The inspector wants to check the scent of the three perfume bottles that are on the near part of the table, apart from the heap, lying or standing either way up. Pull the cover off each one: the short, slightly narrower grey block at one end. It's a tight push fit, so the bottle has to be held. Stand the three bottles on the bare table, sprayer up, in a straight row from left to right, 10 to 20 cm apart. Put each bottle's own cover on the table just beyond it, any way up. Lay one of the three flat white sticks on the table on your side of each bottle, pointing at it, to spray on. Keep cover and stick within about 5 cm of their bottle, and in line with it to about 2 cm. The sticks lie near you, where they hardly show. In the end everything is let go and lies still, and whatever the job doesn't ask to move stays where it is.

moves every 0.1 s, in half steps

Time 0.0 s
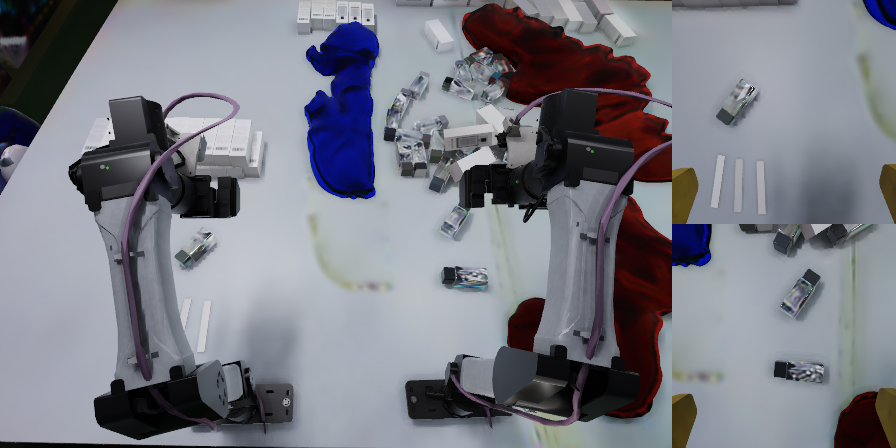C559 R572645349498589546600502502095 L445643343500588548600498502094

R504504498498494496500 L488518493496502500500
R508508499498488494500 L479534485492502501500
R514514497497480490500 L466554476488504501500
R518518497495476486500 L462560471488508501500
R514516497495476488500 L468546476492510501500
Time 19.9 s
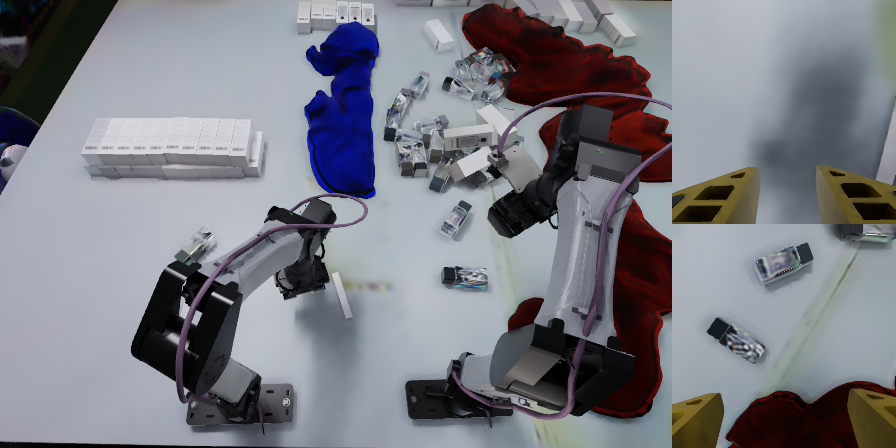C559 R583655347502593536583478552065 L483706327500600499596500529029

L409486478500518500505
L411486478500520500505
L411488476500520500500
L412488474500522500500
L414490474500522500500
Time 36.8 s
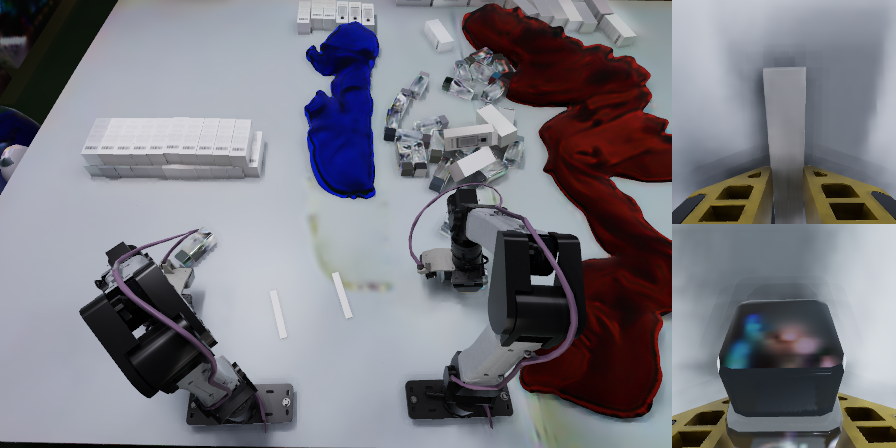C559 R578717341526597498507501600035 L418720314500600500600500498015

L510504495500500498486
L510504495498500498486
R500476500 L510504495
R500454500 L509504493
R500452500 L509504493
R500436506 L509480493
R500428506 L508454495
R500440504 L506448494
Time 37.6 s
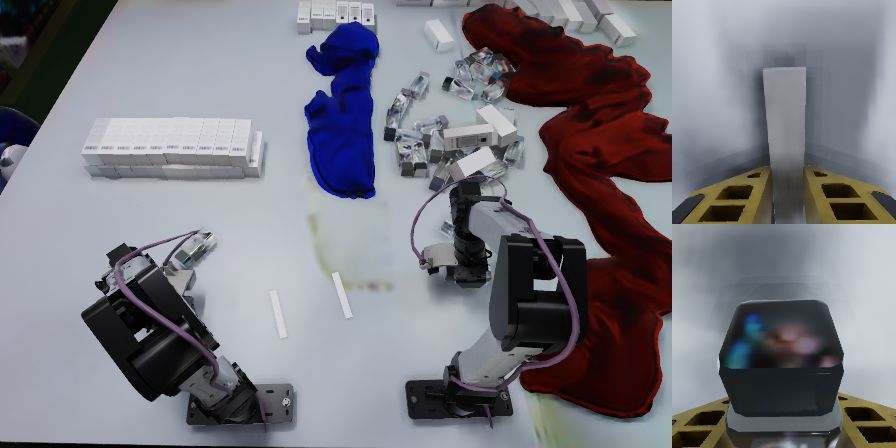C559 R578710341526597496507502600035 L420718312502600498600498498015

R500456502 L498446504
R500472498 L491454511
R500478498 L491460509
R500478502 L491460511
R500478506 L489458513506498504490
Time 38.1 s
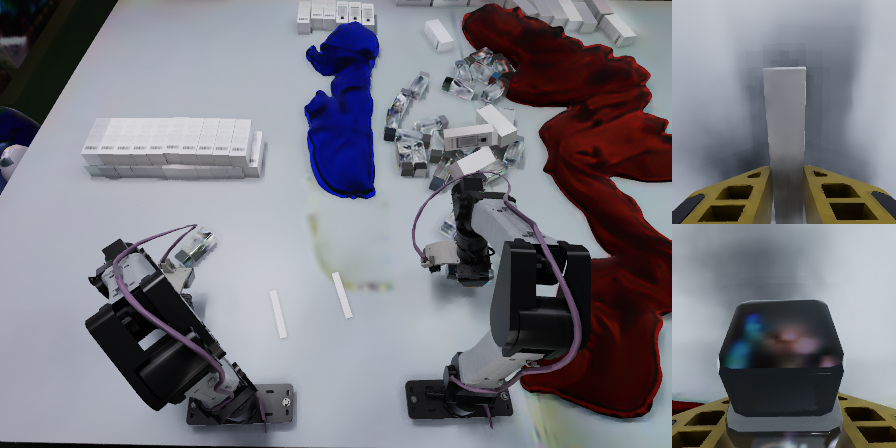C559 R578707341526597496507503600035 L421714312503600497600497498015

R499484508 L487462515506498504490
R500492506 L489468515506498504490
L489474513506500504490
L489476513506500504490
L487478515508500505490
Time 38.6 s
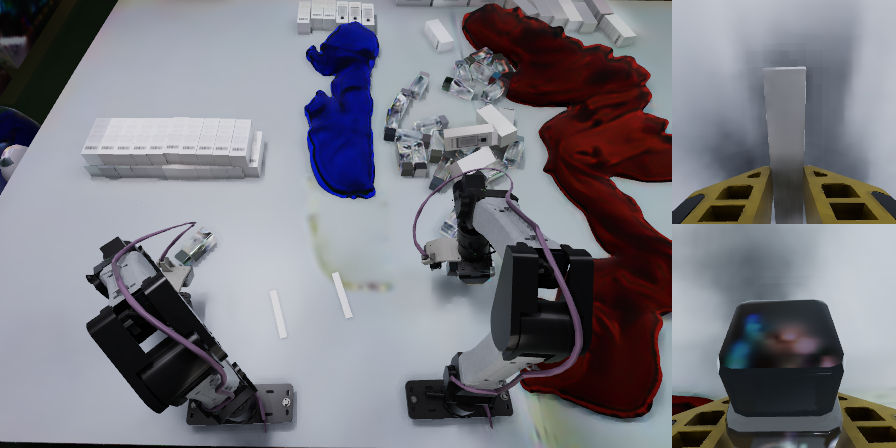C559 R578706341526597497507501600035 L421712312503600497600496498015

L487478515508500507490
L487480515508500505490
L493486510
L498494506
hold
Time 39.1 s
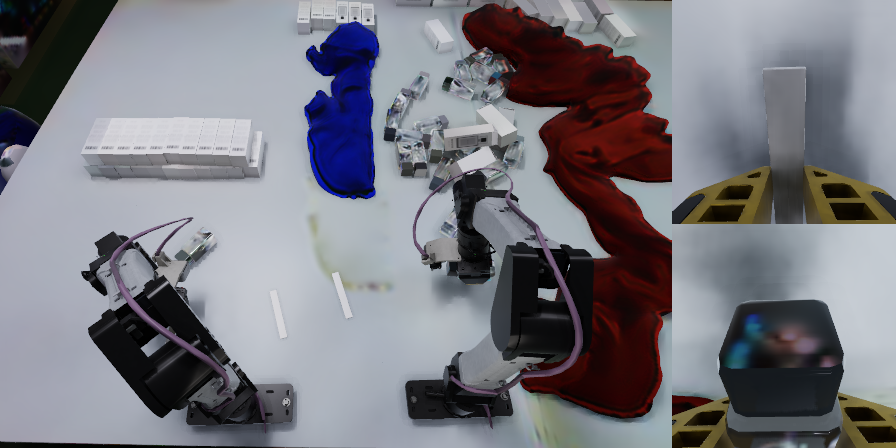C559 R578706341526597497507501600035 L419709314501600500600499498015

hold
hold
hold
hold
R505488484 L520502507500498502490
R512474469498502496490 L541502513500496502490
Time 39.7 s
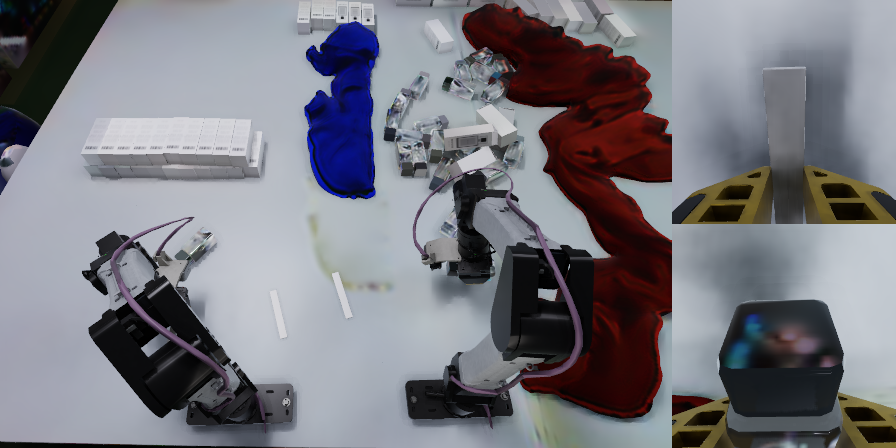C559 R578705341526597498507500600035 L420709315501600501600499498015

R518456447498504494490 L567504519500492500490
R525448428495504492490 L581508514498486500490
R525458424491504491490 L576512507496484498490
R528460418487504489490 L576514505494480498490
R528460416485504489490 L578512507494478498490
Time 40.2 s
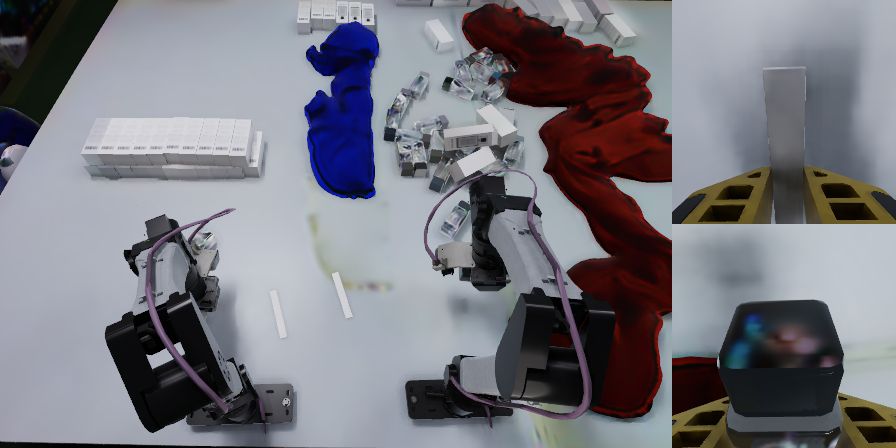C559 R581694332528596501510496599035 L435708320501600502600500498015

R530456412485504487490 L584512508496478500490
R532454412485504487490 L588512508496478500490
R530454414485504487490 L586512506496476500490
R530456418485504487490 L582514508496476500490
R527458428487502489490 L580514507496476500490
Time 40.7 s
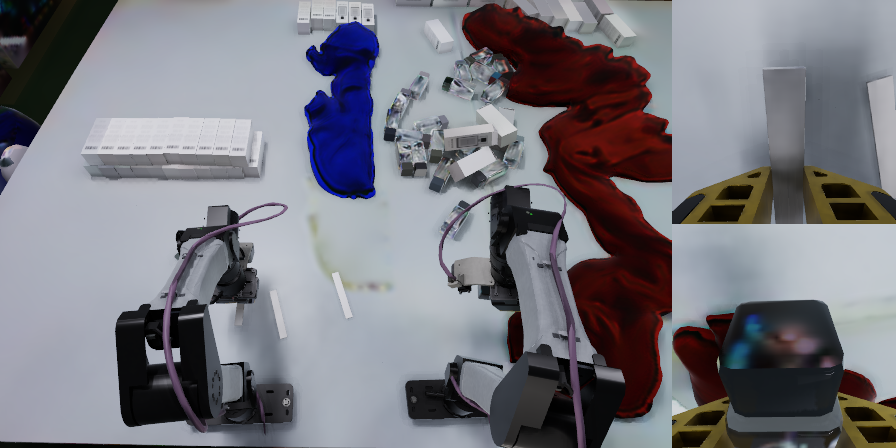C559 R586685319533594497514499599035 L454709324501600502600499502015

R524460440489502489490 L579514511496476502490
R524462449491500489490 L579514515496476502490
R516474465491500491490 L579512523500476502490
R514484477492498493490 L578508529502476502490
R511492489492498493490 L578508529502478502490
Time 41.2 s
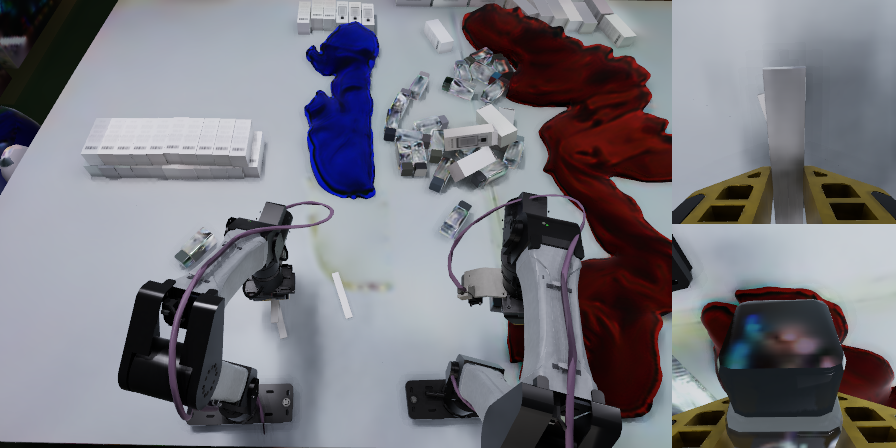C559 R588680312535594494515501599035 L471710326501600499600499508015

R511494493494500494490 L580510530502478502490
R510494495496500494490 L582510528502478502490
R508494495496500494490 L580510526502480504490
R508494497 L580510526502480504490
R506496498 L580512526502482504490
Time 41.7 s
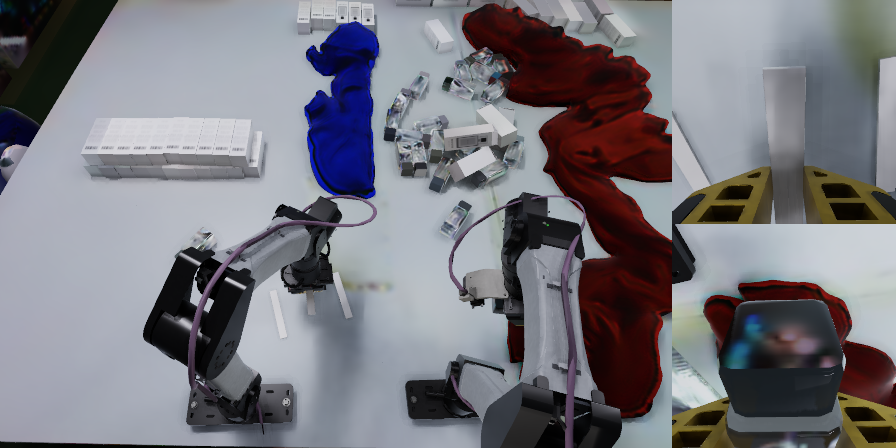C559 R589679311537593493514502599035 L490710331502600499599498513015

R504498500 L578514525502482504490
L579514523502482504490
L579514523500484504490
L579514521500484504490
L577514517500484506490
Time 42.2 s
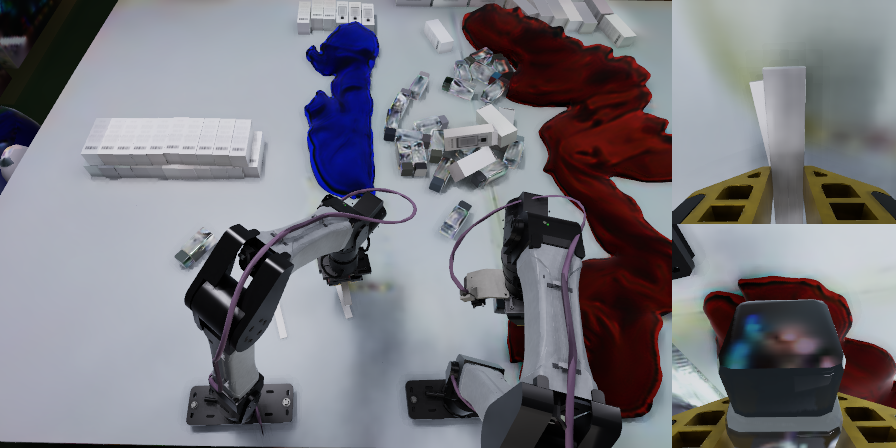C559 R589679311538592492514502599035 L509710336503600501598497519015

L575516513498486506490
L573518511495486508490
L571520511495486508490
L571522511495486510490
L568524507495488510490
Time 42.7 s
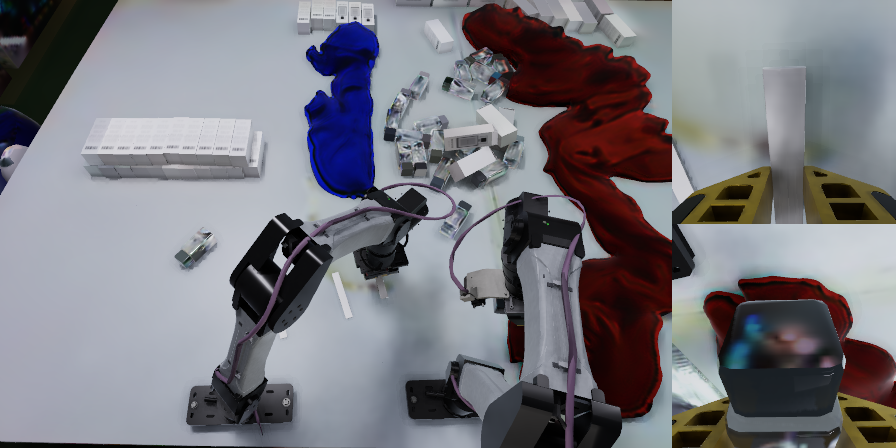C559 R589679311538592492514502599035 L527710340504600502597495523015

L540522503495490510490
L528528500495490510490
L522530500495490512490
L528534504495492512490
L526534502497494510490
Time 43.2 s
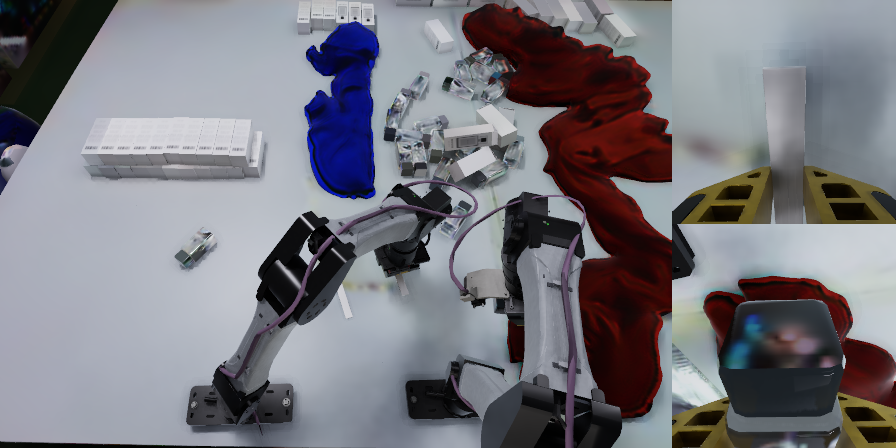C559 R589679311538592492514502599035 L537712342504600501596496527015

L514532497497496510490
L506532496497496510490
L502532500497496510490
L504536500497496510490
L502536498497496510490
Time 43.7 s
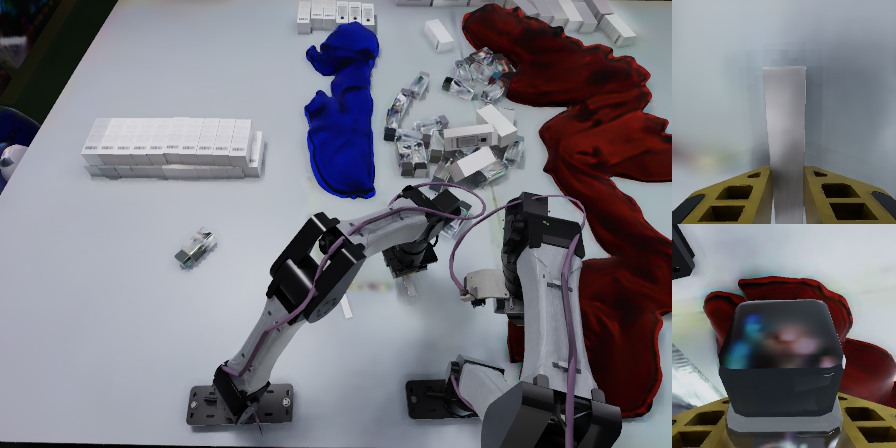C559 R589679311538592492514502599035 L541713342504600501596496528015

L498538498497496510490
L494538498497498510490
L492534497499498510490
L492530499499498508490
L494526500499498508490
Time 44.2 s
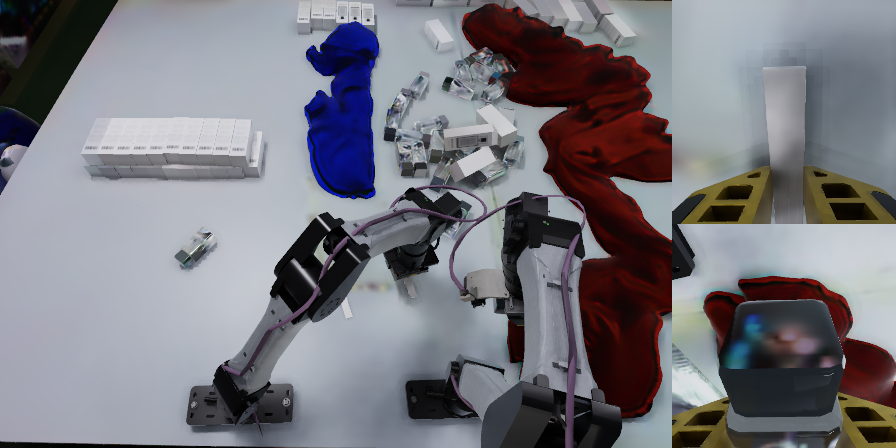C559 R589679311538592492514503599035 L542715342503600500596497529015

L492526499499498508490
L492528499499498508490
L492528499499498508490
L494526500500500506490
L494518502
L496508504504500502516
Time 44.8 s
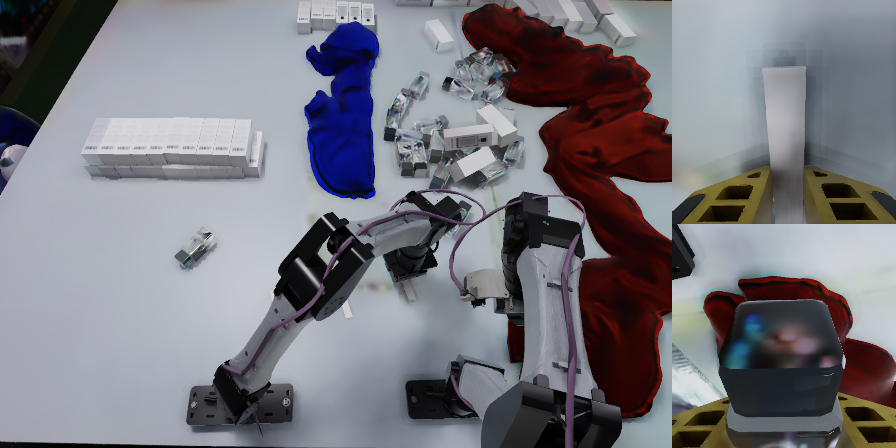C559 R589679311538592492514503599035 L541718342501600499596500529015

L496504502502500502516
L494504500502500502513
L496504498
L496504498
hold
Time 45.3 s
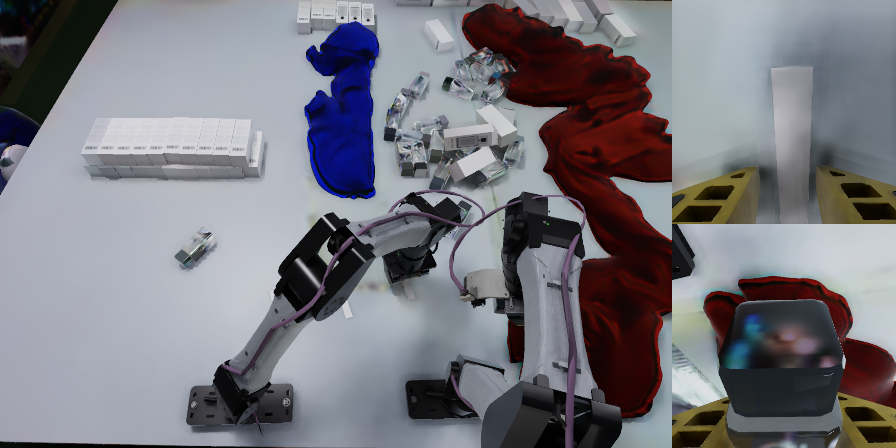C559 R589679311538592492514503599035 L541719342499600500596501529029

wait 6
L500474500
L500450500502502498500
L496422502510510495500
L493394508519520489500
L495398508521520487500
L489412507525526484500
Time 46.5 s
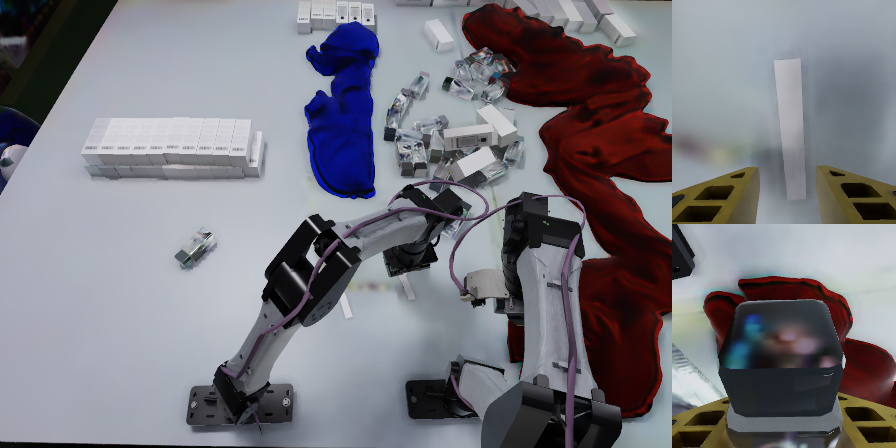C559 R589679311538592492514503599035 L540708343504600507597495524029

L483436507529532486500
L481454509533538484500
L493450520540540479500
L502444528546542473500
L506440534548544469500
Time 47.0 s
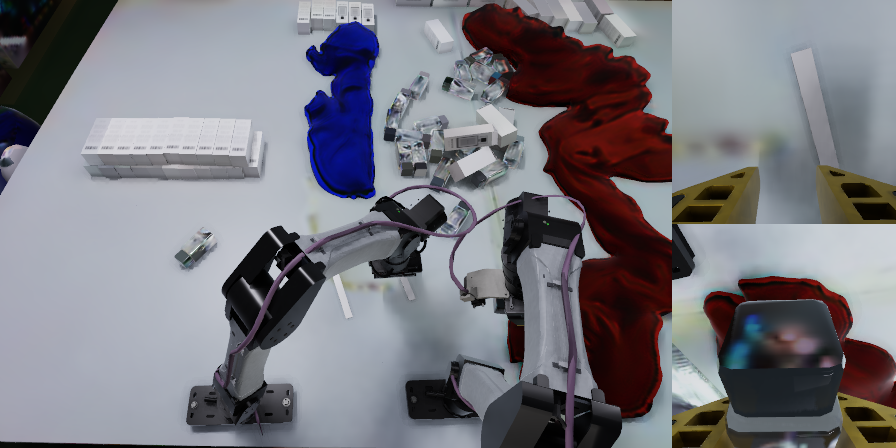C559 R589679311538592492514503599035 L533704340513597519599487501029

L508440537548544469507
L507440539550542469507
R487502511501498508490 L509440539550542469511
R472502522503496516490 L509438537550544469507
R453504541504492528490 L514434535550544467511
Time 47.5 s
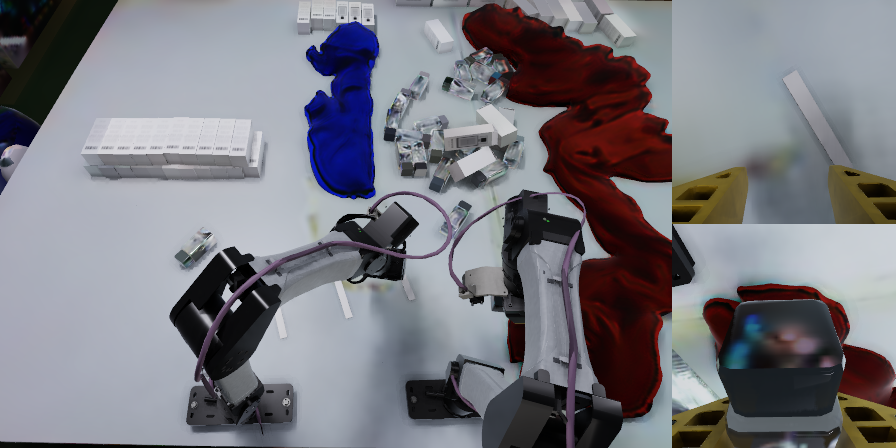C559 R588680313534594493513503599035 L528700342531588535594477474043

R436506552508488537490 L514430533550546467507
R424508559507486545490 L516428531548546467509
R418508560509486549490 L518426529548546467506
R433506547507490539490 L522434526542538471500
R430506549509490541490 L523434522542538471500
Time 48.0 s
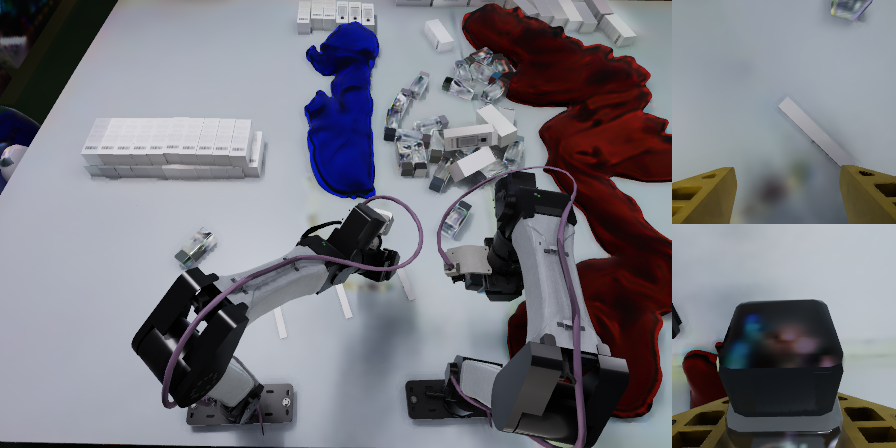C559 R577681323512599498506502600035 L526696345549576543583474451053

R424506551509488543490 L521432521542540471500
R435504548508488537490 L517434519538534475500
R430504551509486541490 L515428519542534473500
R424502555509486545490 L515426515544538471500
R433500547507488539490 L513432513540534473500
